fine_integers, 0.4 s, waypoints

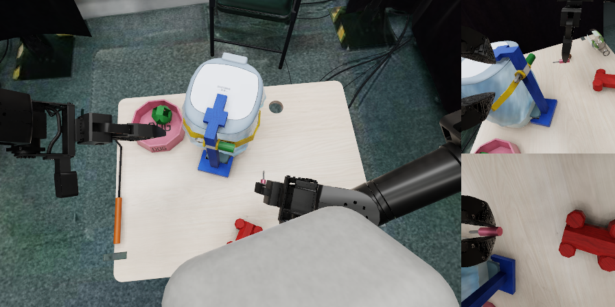R 308 -75 116, 33 18 -93, 19 95 25, 13. L 422 179 290, 13 -75 -65, 24 66 -71, 42. Camera 153 33 914, 31 -3 -95, -9 -100 0
30799,-7464,11572,3292,27943,3179,1325,42217,17924,28959,2523,26628,-11813,4198

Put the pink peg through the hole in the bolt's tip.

33191,7341,18867,5288,26300,7625,0,42217,17918,28965,2519,26636,-11802,4200
